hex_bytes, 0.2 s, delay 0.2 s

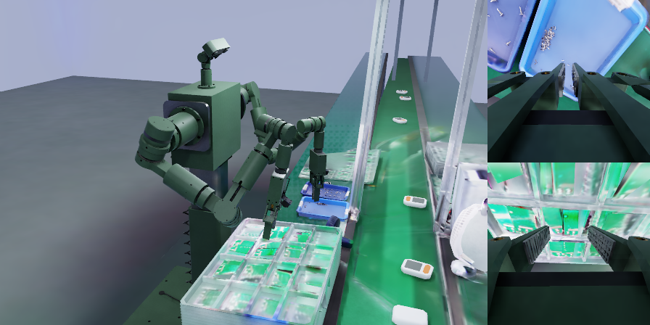R 83 715 1302, -15 99 4, -28 0 -96, 64. L 322 833 1831, 0 100 0, 24 0 -97, 12. Base. Head 0 51. Camera 901, 0 34 94, 100 0 0

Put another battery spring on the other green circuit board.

800800800800800800422A0D7347F88007FC671D87800800800800800
